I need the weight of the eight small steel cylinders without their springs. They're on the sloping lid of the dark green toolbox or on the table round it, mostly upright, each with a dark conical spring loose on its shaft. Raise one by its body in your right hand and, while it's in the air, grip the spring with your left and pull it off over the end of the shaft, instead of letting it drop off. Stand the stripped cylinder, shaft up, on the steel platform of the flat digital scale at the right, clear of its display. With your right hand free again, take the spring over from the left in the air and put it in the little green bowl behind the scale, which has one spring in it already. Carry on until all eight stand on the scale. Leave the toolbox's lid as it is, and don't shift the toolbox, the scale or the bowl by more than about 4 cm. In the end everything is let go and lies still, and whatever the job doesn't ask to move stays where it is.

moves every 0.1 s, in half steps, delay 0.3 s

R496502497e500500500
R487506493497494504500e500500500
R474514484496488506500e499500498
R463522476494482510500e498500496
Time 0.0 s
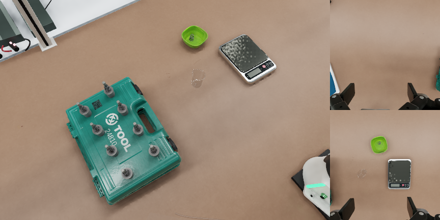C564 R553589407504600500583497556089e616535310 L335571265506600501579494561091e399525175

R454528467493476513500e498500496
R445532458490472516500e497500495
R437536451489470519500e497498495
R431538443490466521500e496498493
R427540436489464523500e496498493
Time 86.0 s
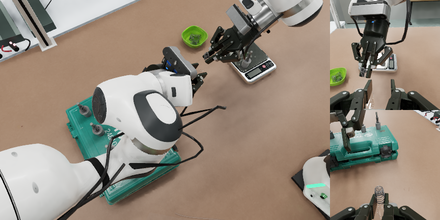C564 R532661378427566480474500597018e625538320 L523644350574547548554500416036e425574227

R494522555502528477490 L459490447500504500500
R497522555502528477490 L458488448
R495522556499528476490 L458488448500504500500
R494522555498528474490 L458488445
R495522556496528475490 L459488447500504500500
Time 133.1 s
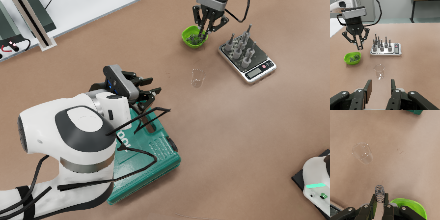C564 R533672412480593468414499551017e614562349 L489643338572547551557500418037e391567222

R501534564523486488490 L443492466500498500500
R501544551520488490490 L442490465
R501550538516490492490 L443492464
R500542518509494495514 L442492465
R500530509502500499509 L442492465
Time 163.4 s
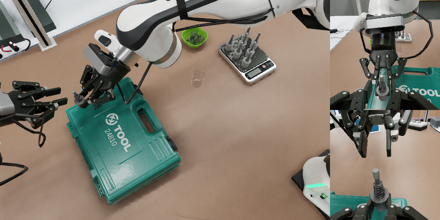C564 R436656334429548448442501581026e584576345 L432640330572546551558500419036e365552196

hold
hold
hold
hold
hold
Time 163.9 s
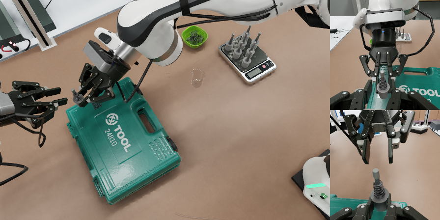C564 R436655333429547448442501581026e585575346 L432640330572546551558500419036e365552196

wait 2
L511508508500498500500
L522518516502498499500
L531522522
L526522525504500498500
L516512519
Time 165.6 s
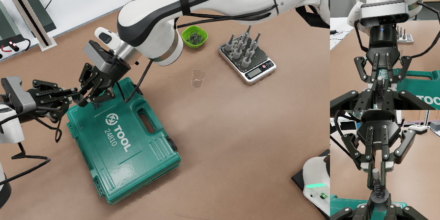C564 R436655333428547448442501581026e585575346 L439644335572545553559501419014e366558202

L498442496
L499446498
L501456497
L501480497
L499496498
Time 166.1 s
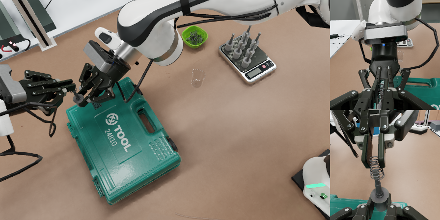C564 R436655333428547448442501581026e585575346 L439633335572545553559501419014e369552199

L500504500
hold
hold
hold
hold
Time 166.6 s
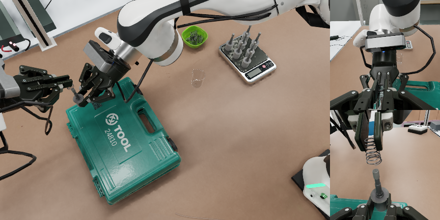C564 R436655333428547448442501581026e586574346 L439629335572545553559501419014e371548197

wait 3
R503498505e504500503
R513494525500502500490e514494506
R530488550501504502490e530486511
R551480570499506503490e548476516
R569476584499508503490e562468516
R583474597499510503490e573464515
R596474606499512503490e581460510
R613474611499514503490e589458504
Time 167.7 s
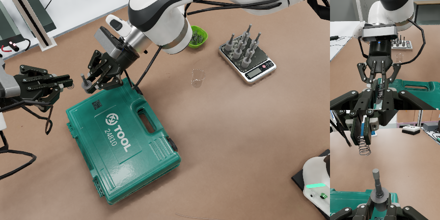C564 R443652346426546452446499584026e592572348 L439629335572545553559501419014e371548197

R630476611499516503490e594454495
R644478606501518502490e597450484
R655484601501520502490e594450473
R661488591501520502490e591452463
R668494578501522502490e582454454
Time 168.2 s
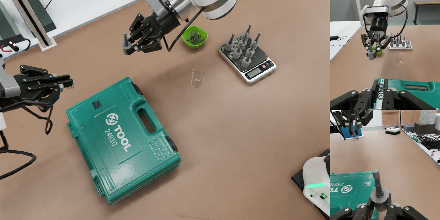C564 R473646377418545463458498591026e613561349 L439629335572545553559501419014e371548197

R671500568500524500490e573454445
R675506552500524500490e562456437
R671508541500524500490e551460436
R667514529497526499490e539464435
R658520516497526499490e524466436
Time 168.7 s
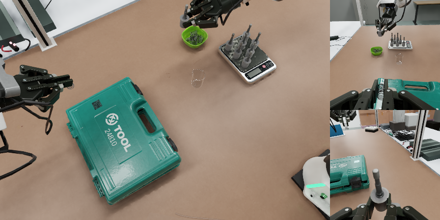C564 R522645403412545485481497598026e636548336 L439629335572545553559501419014e371548197

R649522505497526499490e512470440
R638524497497526499490e503474445
R626522492499524498490e498478452
R612522486499522498490e493482459
R595520483497520499490e490486467
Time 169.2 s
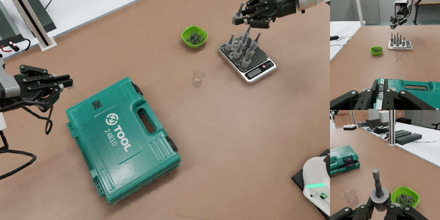C564 R561650408411546504505499600026e643541322 L439629335572545553559501419014e371548197

R579518482498518501490e487488475
R562514484498514501490e488492481
R543512487498510501490e489494488
R521506494500506500490e492496493
R505500497e495498496
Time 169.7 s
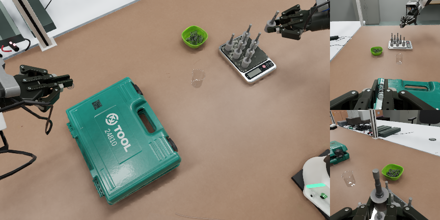C564 R590656405414546522525501597026e642537313 L439629335572545553559501419014e371548197

hold
hold
hold
hold
R502526499 L513502504
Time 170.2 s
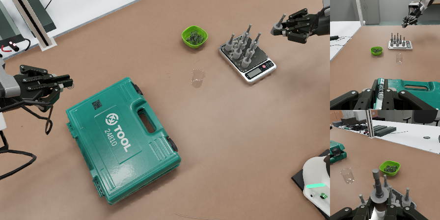C564 R593656404415546524528501596026e644537313 L439629335572545553559501419014e371548197

R501552497 L528506506
R499570498 L545508513
R503570501 L548510516
R502566504 L552510518
R497568504 L549510518
R499566503 L549510518
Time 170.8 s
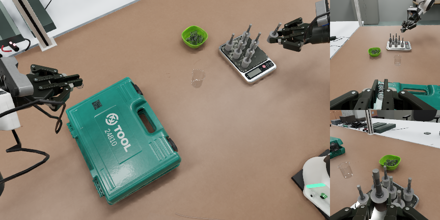C564 R593669404415546525529501596026e657544319 L448630337573545552558501419014e373551201

R501564502 L549510518498500501490
R501548502 L551510517
R499536503 L549508518
R499520503499498498514 L549508518
R498516501499498498509 L549512518
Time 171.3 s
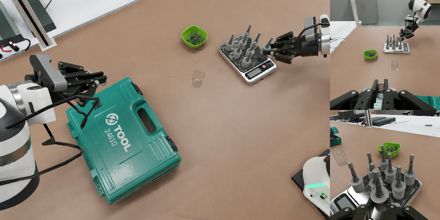C564 R593685404415546525528501596026e669555328 L462633341573545551558500418014e380555210

R497508499500500500509e522518500 L549510518
R499506498e526520498 L549510518
R504492498 L549510518
R504480498 L549510518
R503456496 L551508517501500502490
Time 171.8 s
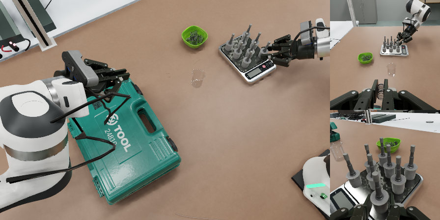C564 R593687404415547524528501596034e671558330 L474635344573545551558500418014e387559216

R507440492 L549508518
R513430491498492501500 L542508517
R512430489498486501500 L535508516
R512432494498484501500 L531506513
R497434486500482500500 L536504513498500501490
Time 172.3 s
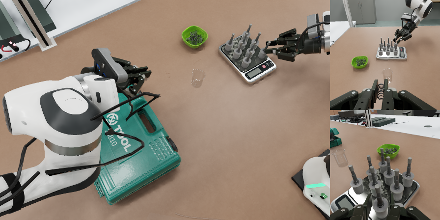C564 R595676404415547523527501596034e667551323 L490638348573546551557501418014e398563222

R484436477500478500500 L540506513
R482452478500482500500 L533504512
R472472476498484501500 L536506513
R456488466499484503500 L541510515
R445492463500482500500 L554510518
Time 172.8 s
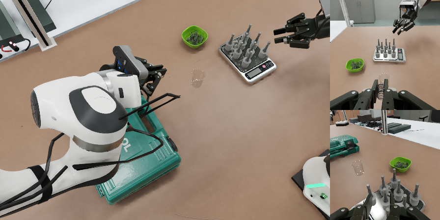C564 R593659400412547509510501599034e655541316 L500640351573547551557500418014e408567225

R444492466502480499500 L555508519
R447490466500480500500e487498502 L548508520
R449492465498482501500 L550508519500502500490
R449492465498482501500 L550508519
R447492466500482500500 L550508519
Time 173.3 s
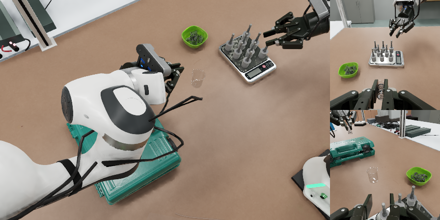C564 R579656391411546493493501600034e649539315 L512643354573547551557500418014e420572227

R447492466500482500500 L550510519
R450492467500482500500 L550508519
R450492467500482500500 L538504517
R448490468500482500500 L527504513
R445490467498482501500 L516504510
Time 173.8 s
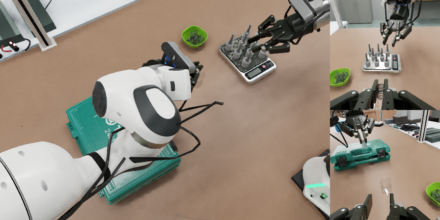C564 R565653382413545479477501597034e646539317 L526645358573547550556500417014e433579227

R448490468499482503500 L513502509
R448490468501482502500 L507500505
R451492469500482500500
R469496482499488498500 L496498502
R473498487500490500500 L496498502
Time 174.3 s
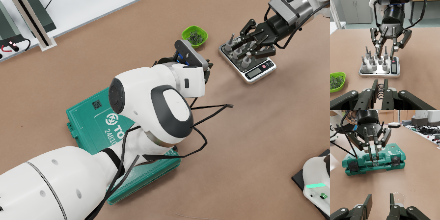C564 R552651373417544466462500593034e644539319 L532646360573547550556501417014e440584227

R477496485499490503500
R467496479498488501500
R480500492500494500500
R486500494500496500500
R487498493500494500500
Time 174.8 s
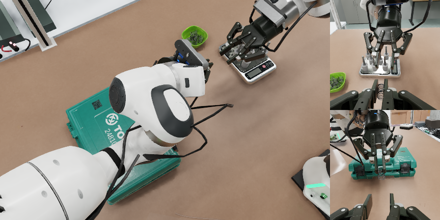C564 R542649367422544455451501587034e644541323 L532646360573547550556500417014e440585227

R484498490500492500500
R486498494
R490500494500496500500
R492500493
R487500493500496500500
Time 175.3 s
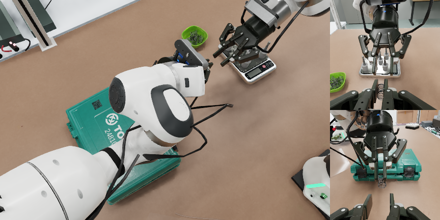C564 R538648365424544452447501585035e643542325 L531646360573547550556500417014e440585227

R491500496500496500500
R495500498
hold
hold
hold
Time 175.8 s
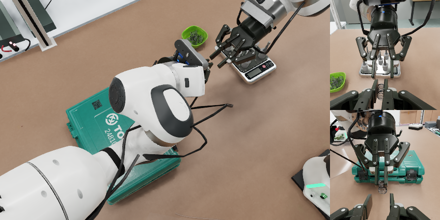C564 R536648363425544450445500583034e642542326 L531646360573547550556500417014e440585227

R490510494
R478518487
R470524481
R474520484
R481512489
R485510492
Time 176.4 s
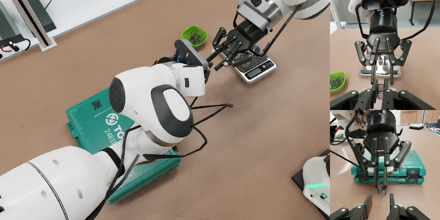C564 R532651360426544449444501583035e642544329 L531646360573547550556500417014e440585227

R491506496501500502465
R494506496501500502465
R497502499501502502468
R497502499501502502478
R497500499500500500482 L500498500500500500523
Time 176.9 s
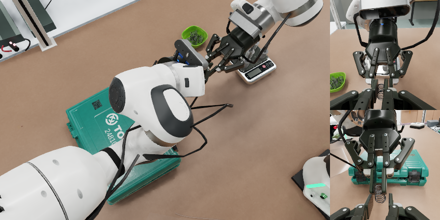C564 R529653359426544450444500583026e642545331 L531646360573547550556500417014e440585227

R497500499500500500482 L500498500500500500523
R505504504500500500482 L500498500500500500522
R512508510 L500502500498500501513
R519516524504506495490
R520520535506512490490
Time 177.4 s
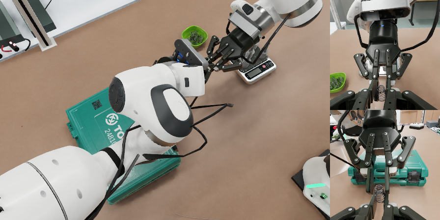C564 R529653359425544450445500583017e642545331 L531646360573547550556500417033e440584227

R515524546511518481490 L490494494
R508524550512522476490 L480492488
R498524553512524476490 L468484476
R493522553511526477490 L463482472
R494524555510526475490 L460482469
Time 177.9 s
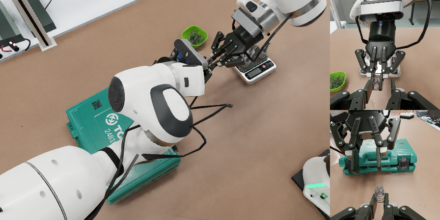C564 R533659370426556464456500590017e639544329 L530645360573547550556500417036e438582226

R495522556509524473490 L460482471
R494520555506524472490 L460482471
R496522558504524473490 L462482470
R499524559504524473490 L462482470
R496522558504524473490 L460482471
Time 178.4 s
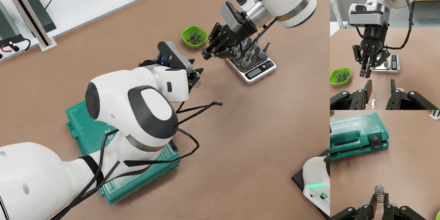C564 R531664384435575486479500598017e630541326 L520640353573547550556500417036e426571226

R493522557502524472490 L461482473
R496524558500524473490 L464484473
R496524563500524473490 L474488480500500500540
R498524562499524471490 L480490483500500500540
R497522560496524471490 L487494488500500500540
